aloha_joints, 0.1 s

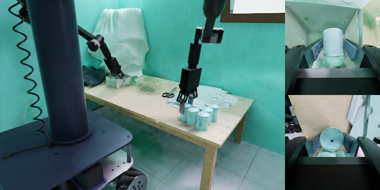R joints -36 55 -60 77 56 -58, 431 -318 50, 1 7 -100, 100 -8 0, 49. L joints 46 63 -63 -27 39 -69, 543 295 28, 46 -1 -89, 0 -100 1, 55. Camera -319 -758 452, 67 65 -36, 70 -72 0
[0.802, 1.104, -1.101, -0.472, 0.685, -1.196, 0.65, -0.625, 0.954, -1.052, 1.349, 0.969, -1.005, 0.58]

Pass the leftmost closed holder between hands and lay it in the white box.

[0.802, 1.104, -1.101, -0.472, 0.685, -1.196, 0.66, -0.625, 0.954, -1.052, 1.349, 0.969, -1.005, 0.51]
